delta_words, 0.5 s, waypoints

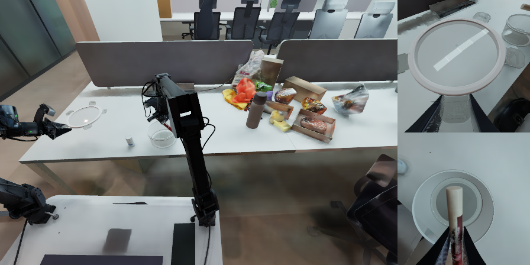R -176 527 622, -19 97 17, 66 0 75, 16. L -606 501 548, 50 55 67, 80 0 -60, 33. Camera 652, 0 69 72, 100 0 0

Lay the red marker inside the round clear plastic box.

R left 17 away 5 tipaway 0 close 14 L right 0 close 13
